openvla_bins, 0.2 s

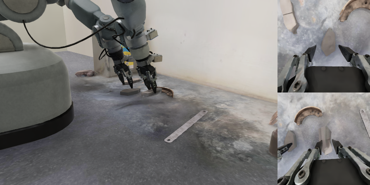R 57 -11 978, 28 82 49, 57 26 -78, 35. L -55 -36 1134, 27 83 49, 57 27 -78, 74. Camera 382, -1 -94 -33

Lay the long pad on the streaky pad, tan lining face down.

119 124 141 128 128 128 0 130 112 148 130 122 125 187
